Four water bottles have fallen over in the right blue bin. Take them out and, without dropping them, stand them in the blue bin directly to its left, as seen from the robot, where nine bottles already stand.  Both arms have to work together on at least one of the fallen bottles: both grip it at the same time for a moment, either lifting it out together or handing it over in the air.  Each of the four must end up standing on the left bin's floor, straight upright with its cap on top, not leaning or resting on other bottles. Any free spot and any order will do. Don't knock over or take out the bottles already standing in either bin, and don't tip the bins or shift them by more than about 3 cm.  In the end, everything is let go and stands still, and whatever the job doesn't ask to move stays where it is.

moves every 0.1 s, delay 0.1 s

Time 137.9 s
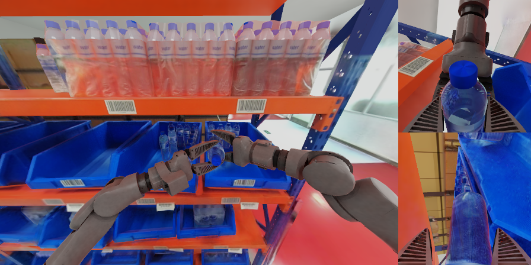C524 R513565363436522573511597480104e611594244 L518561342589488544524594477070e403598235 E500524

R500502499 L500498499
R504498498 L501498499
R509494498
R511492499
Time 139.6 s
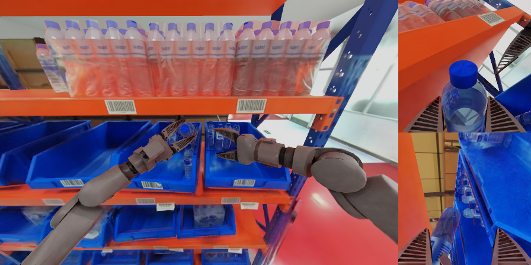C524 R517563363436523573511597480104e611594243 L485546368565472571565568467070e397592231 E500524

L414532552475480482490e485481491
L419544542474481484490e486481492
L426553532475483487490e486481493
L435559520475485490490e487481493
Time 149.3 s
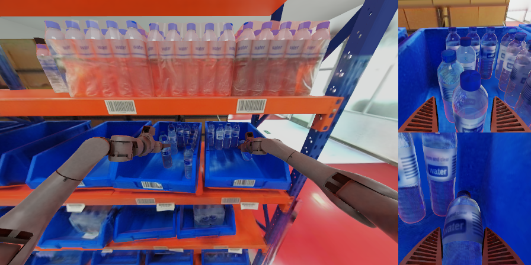C524 R586623449515554583599492488068e598579298 L440594409508549587599501490089e388573270 E500524

R501493494502502502490 L499498493e493490495
R501489492502503503490 L497494490
R500487490502504504490 L497492488
R500487489503504504490 L497493487
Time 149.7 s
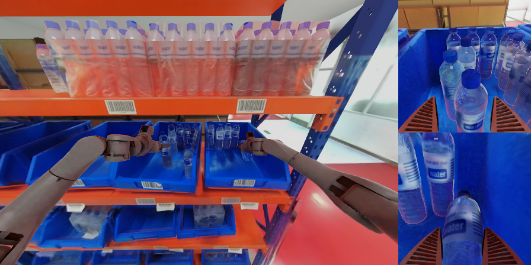C524 R586621446516554583599495485067e599581296 L439592407508549587599502490089e386571268 E500524

R500489491503504503490 L498496488
R501495495 L499501493
R501497499 L501503496e496492497
R502496500 L501503498e496493498
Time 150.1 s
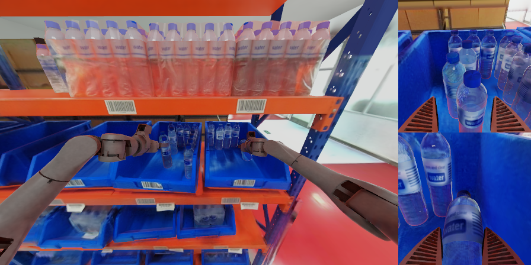C524 R585619443517552583598498481067e600582294 L438590404508549587599502490089e385570266 E500524

R502495500 L501502499
R501497500 L502501499
R501498500 L502501499
hold
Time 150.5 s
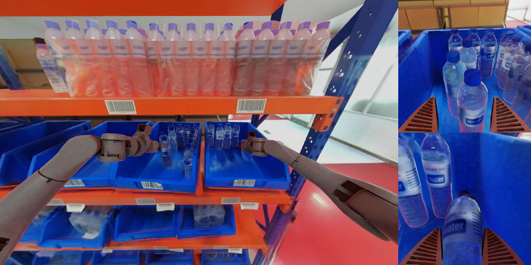C524 R585618443517552584598499481067e600582294 L438590403508549587599502490089e384569266 E500524

hold
hold
hold
R499499499500499501490e501500499
R494500497501497503490e503503494
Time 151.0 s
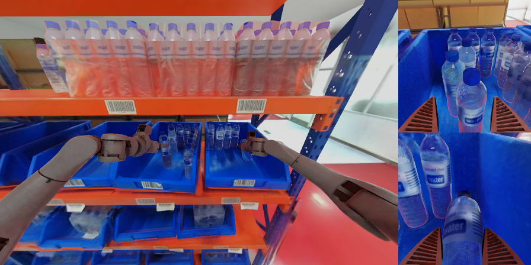C524 R586618443517552584598499480067e601582293 L439591403508550586599502490089e384568266 E500524

R487502494503495505490e506507486
R481502489505493507490e509511478
R478497485507491509490e511514471
R475493480508489510490e513514465
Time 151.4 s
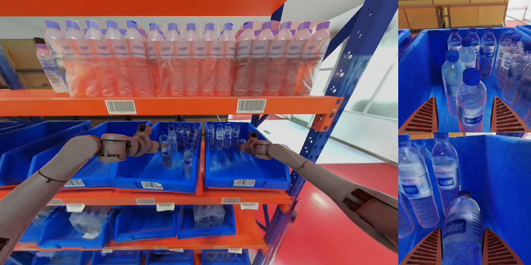C524 R580616441507548588599509488067e603585287 L439591403508550586599502490089e384568266 E500524

R471488473509487509490e515513459
R466480466510485508490e517510455
R461471458512483507490e519506451
R455465449513481505490e519502449
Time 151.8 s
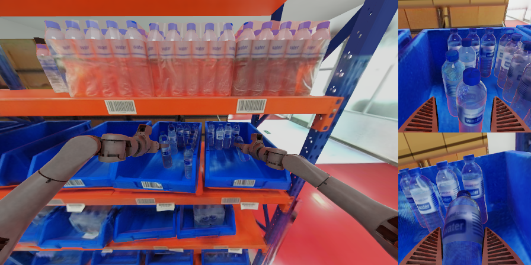C524 R569605431484533593597522509067e609589272 L439591403508550586599502490089e384568266 E500524

R447461440513478504490e519497449
R438460431512476502490e519491451
R431461422512474500490e518487455
R425463415512473499490e517483459
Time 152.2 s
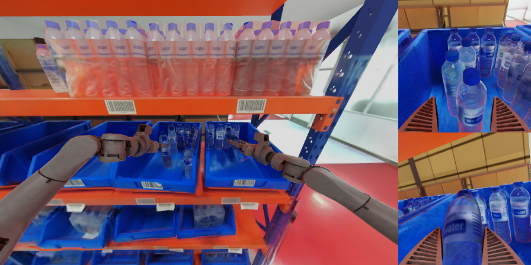C524 R547585408455513588588521542067e617587254 L439591403508550586599502490089e384568266 E500524

R424469409510473498490e515481464
R426473406508473498490e514480469
R432478408507474498490e511480475
R441485414506476498490e510482480
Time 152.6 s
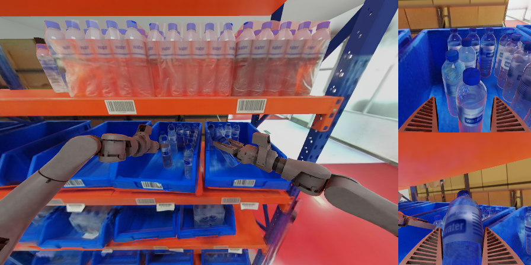C524 R519569373426502567567510574067e623580242 L439591403508550586599502490089e384568266 E500524

R453489426504480499490e507484485
R466493443503485499490e505488489
R480496464502491499490e503493493
R492499484500496500490e501497496
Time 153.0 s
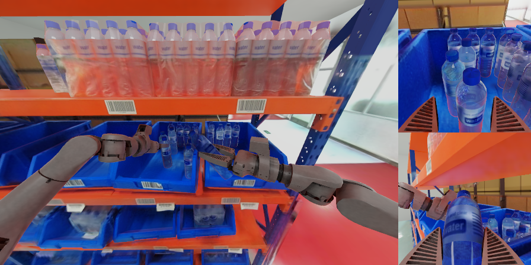C524 R502564347412499547547504588067e626575237 L439591403508550586599502490089e384568266 E500524

R498500495
R499500498
R500499498
R500499498
hold
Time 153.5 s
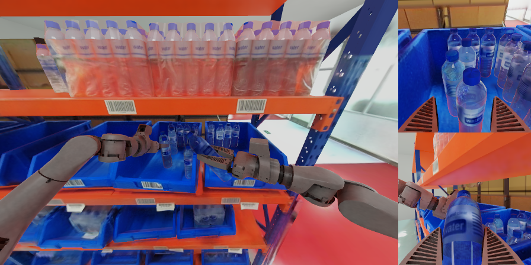C524 R501564345411500545545504589067e626574236 L439591403508550586599502490089e384568266 E500524

hold
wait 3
L501500497500501499500e499499497
L506502492499502496500e499501492
L513506485498503493500e498503486
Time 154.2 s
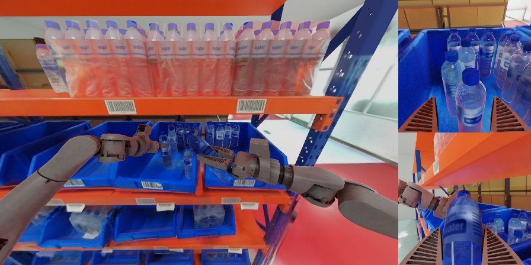C524 R501564345411499545545504589067e626574236 L439591403509550586599501489089e384569265 E500524

L520509477497504490500e498505480
L525509470496506486500e497506473
L528507463495507484500e497506466
L529505457495507483500e496504461
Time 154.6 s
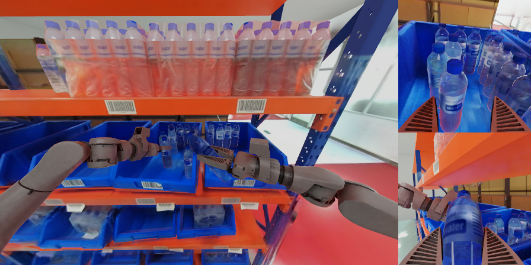C524 R501564345411499545545504589067e626574236 L447591394523550584597484482089e383570256 E500524

L530500453495507482500e496501456
L530496449495507481500e497496452
L529490447496507481500e497491450
L528487446495507482500e498486450
